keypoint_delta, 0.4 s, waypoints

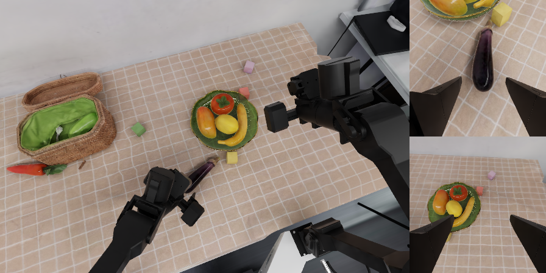R 214 501 296, -22 76 61, 94 -1 35, 85. L -62 690 112, 36 81 46, 76 3 -65, 65. Camera 756, 0 93 38, 100 0 0

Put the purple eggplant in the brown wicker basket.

R500500500496500499504500502 L511536514470498525529501473
